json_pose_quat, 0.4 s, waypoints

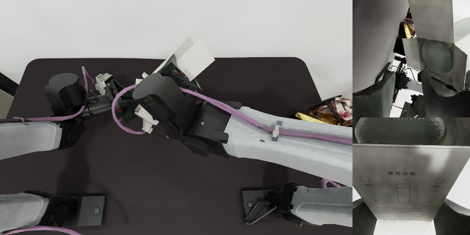R 339 -22 215, 91 8 -41, 25 68 69, 66. L 284 84 128, 40 -88 -24, 32 -11 94, 37. Camera 55 4 557, 39 -3 -92, -3 -100 2
{"right": {"position": [0.339, -0.022, 0.215], "rotation": [0.482, 0.316, 0.778, 0.249], "gripper": 0.066}, "left": {"position": [0.284, 0.084, 0.128], "rotation": [0.614, 0.743, 0.259, 0.054], "gripper": 0.037}}

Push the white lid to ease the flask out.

{"right": {"position": [0.339, -0.021, 0.246], "rotation": [0.541, 0.307, 0.760, 0.190], "gripper": 0.061}, "left": {"position": [0.285, 0.097, 0.121], "rotation": [0.623, 0.737, 0.252, 0.069], "gripper": 0.036}}
